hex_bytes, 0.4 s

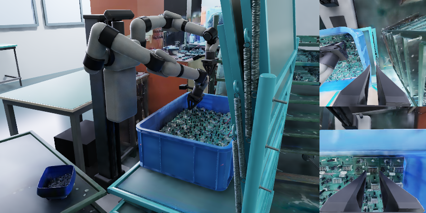R 182 522 1417, -29 94 18, 51 -1 86, 31. L 299 353 1542, 3 100 2, 62 -4 79, 14. Camera 666, 0 34 94, 100 0 0

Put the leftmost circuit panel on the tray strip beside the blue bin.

7F97F98027FC80A7FDA91800800800800800800D95
